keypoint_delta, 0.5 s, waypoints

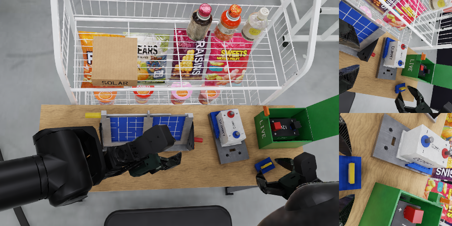R 449 924 150, -28 79 54, 89 1 45, 78. L 128 776 169, 68 67 30, 41 -1 -91, 32. Camera 854, 13 94 32, 99 -14 0

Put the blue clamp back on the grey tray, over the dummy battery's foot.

R501514500495500498503500502 L500500500502500496498500504
